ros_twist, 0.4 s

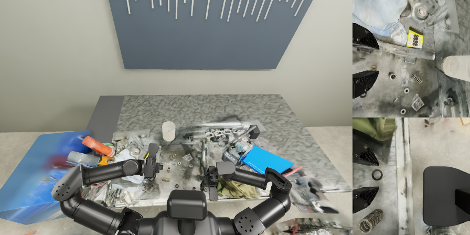R 290 -185 35, 0 0 -100, 0 100 0, 40. L 363 159 230, 45 -6 -89, -9 -100 2, 40. Camera -96 62 1199, 67 -3 -74, -1 -100 3

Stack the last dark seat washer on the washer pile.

right_twist: {linear: {x: 0.000, y: -0.003, z: -0.012}, angular: {x: 0.00, y: 0.00, z: 0.00}}
right_gripper: {position: 0.041}
left_twist: {linear: {x: 0.000, y: 0.000, z: 0.000}, angular: {x: 0.00, y: 0.00, z: 0.00}}
left_gripper: {position: 0.041}
